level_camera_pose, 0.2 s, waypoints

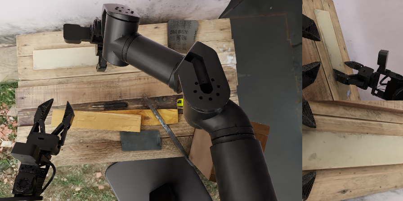R -216 755 235, -42 91 -3, -6 1 100, 87. L -297 628 44, 8 43 90, 97 16 -17, 44. Camera 758, 0 100 8, 100 0 0
R446689309458591497494501600087 L426657261508543590597516483044

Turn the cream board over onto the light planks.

R446689308458591497493500600047 L426657261508543590597516484045
